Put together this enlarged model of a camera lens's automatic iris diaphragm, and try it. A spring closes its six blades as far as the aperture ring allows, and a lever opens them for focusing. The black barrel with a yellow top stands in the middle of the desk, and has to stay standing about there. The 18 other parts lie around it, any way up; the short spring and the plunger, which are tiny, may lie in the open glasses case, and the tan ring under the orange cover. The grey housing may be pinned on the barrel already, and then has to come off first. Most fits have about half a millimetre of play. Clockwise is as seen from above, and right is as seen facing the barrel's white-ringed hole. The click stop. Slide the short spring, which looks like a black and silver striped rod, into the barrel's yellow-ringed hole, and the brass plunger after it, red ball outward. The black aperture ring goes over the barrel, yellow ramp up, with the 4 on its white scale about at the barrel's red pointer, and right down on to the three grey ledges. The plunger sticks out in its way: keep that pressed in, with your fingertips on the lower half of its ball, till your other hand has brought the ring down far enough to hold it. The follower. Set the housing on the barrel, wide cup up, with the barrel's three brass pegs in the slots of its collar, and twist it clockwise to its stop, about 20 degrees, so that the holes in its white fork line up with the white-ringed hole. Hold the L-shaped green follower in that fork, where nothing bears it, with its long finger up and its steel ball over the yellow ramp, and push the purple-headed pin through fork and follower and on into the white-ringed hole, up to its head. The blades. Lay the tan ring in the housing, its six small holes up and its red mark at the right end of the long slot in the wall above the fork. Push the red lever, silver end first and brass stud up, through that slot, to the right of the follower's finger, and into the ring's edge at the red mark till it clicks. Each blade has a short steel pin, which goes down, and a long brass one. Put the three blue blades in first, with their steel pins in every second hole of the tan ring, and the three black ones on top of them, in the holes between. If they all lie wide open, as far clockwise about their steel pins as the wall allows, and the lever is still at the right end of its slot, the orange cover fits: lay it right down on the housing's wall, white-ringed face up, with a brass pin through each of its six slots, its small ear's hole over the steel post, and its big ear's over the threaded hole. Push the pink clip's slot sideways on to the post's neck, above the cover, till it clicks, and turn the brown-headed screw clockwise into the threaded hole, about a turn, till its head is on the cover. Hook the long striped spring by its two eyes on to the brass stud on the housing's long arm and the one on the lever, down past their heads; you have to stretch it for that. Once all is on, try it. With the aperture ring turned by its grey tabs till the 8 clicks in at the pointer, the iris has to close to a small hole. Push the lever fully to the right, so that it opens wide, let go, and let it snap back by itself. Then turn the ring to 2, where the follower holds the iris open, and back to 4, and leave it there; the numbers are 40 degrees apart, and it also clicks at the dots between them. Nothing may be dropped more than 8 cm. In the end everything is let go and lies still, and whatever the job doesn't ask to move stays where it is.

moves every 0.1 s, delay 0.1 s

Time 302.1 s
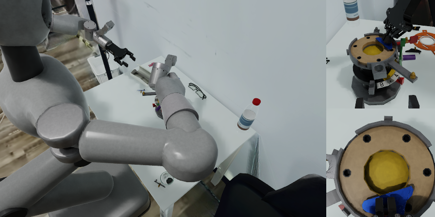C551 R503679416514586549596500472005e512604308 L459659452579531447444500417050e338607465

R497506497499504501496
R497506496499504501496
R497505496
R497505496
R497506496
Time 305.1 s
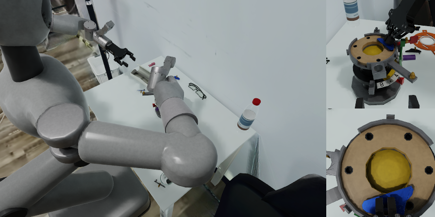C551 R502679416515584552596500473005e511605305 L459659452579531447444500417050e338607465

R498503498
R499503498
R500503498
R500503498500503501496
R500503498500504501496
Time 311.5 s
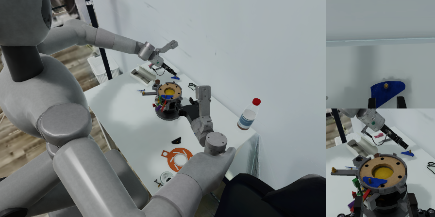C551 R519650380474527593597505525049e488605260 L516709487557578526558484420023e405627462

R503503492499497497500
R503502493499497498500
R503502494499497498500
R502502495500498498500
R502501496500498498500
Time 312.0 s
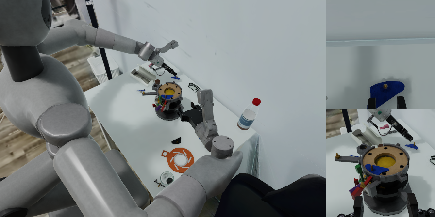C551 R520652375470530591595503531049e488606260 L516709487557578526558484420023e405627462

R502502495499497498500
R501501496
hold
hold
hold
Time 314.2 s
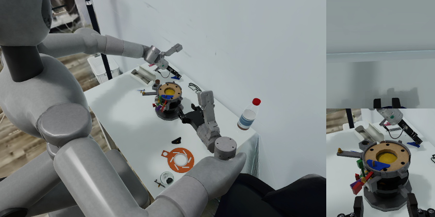C551 R520653374468531590594501533050e488606261 L523717490558577525558482420012e416632452

L499502500
L499502500
L499502500
hold
L499501500
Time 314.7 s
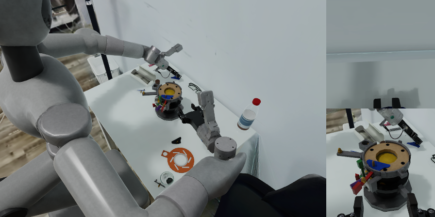C551 R520653374468531590594501533050e488606261 L523717490558577525558482420012e417632451

hold
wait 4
L499501500
L499501501
L499500502
L499500502
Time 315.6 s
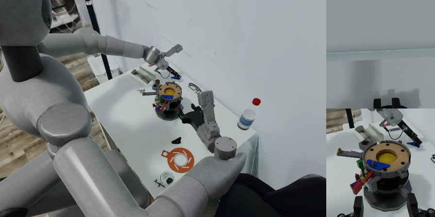C551 R520653374468531590594501533050e488606261 L523717490558578524557482420012e417632451

L499500502
L499500502
L499500502
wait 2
L499500500500500500489
L499500500500500500489
hold
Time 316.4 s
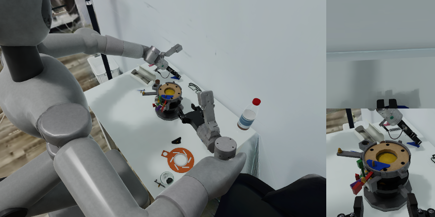C551 R520653374468531590594501533050e488606261 L523717490558578525557483420005e416632452

hold
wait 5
L501491500
L501482500
L501467498
L502458495500501499496
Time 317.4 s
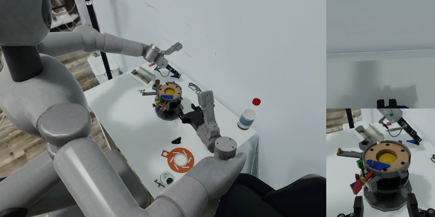C551 R520653374468531590594501533050e488606261 L522713490557578525558484420005e414629454

L503453483501505498496
L502454472502508498496
L502458463503511499496
L502461460503512499496
L502465457503512499496
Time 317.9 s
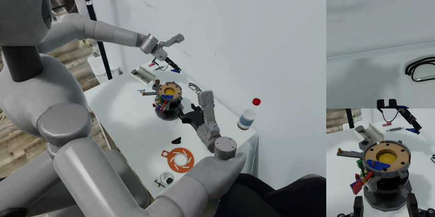C551 R520653374468531590594501533050e488606261 L522693478560577521547487413005e406619463

L501467457503512499496
L502472460503512499496e494495504
L502477466503510499496e496497502
L501482468501509499496
L501482467502509499496
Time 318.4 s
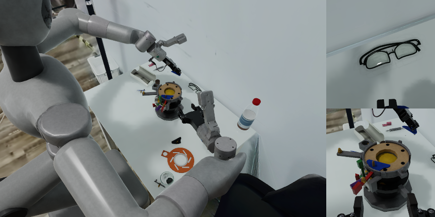C551 R520653374468531590594501533050e488606261 L521680458564576512529492405005e403615466

L501482467503509499496
L501483466502510499496
L502486465502510499496
L502489465503510499496
L501491468503509499496
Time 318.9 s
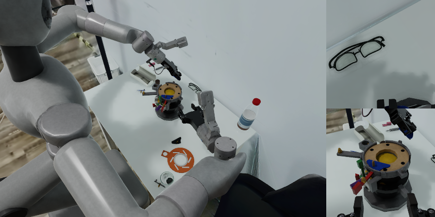C551 R520653374468531590594501533050e488606261 L521673441566575505512496401005e404612466

L500494478502506500496
L500502484501505500496
L500507485501504500496
L499510486501504500496
L500508488501503500496
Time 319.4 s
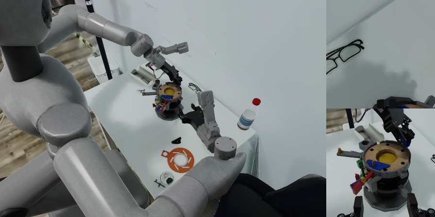C551 R520653374468531590594501533050e488606261 L521672432567574501502499400005e406611465

L500507490500502501496
L500505491500502501496
L499505493500502500496
L499505494
L499506493500502500496
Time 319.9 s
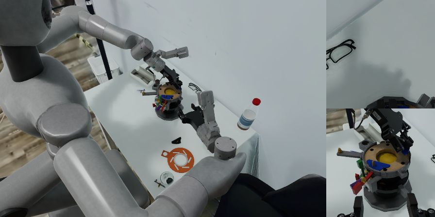C551 R520653374468531590594501533050e488606261 L521675428567574499499500400005e407612464

L500505494
L500503495
L500502497
L500501498
L500501498
L500501498
L500501498
L500501498
hold
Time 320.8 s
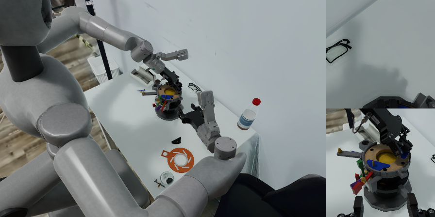C551 R520653374468531590594501533050e488606261 L521676426567574498498500400005e408613464

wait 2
L500503500500501501496
L499505500
L499506500
L500506500
L500504500
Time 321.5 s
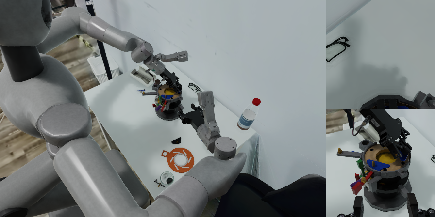C551 R520653374468531590594501533050e488606261 L521678426566575498497500400005e408613463

hold
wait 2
L501501500
L501503500
L501503500
L501502501
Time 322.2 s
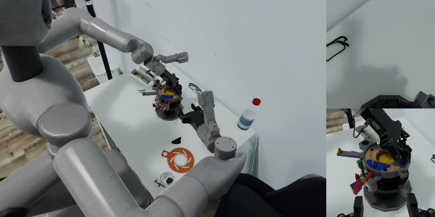C551 R520653374468531590594501533050e488606261 L521679426566575498497500400005e408614463

L500501501
hold
L499501500
hold
L499501500
hold
L500501500
L500502500
L500502501
L500502501501501500496
L500502500501502500496
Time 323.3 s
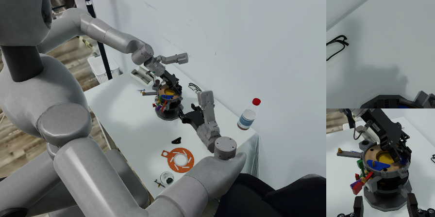C551 R520653374468531590594501533050e488606261 L521680426566575498496500400005e408614463

L501502500500503500496
L501502501500504500496
L500502501500505500496
L500501501
hold
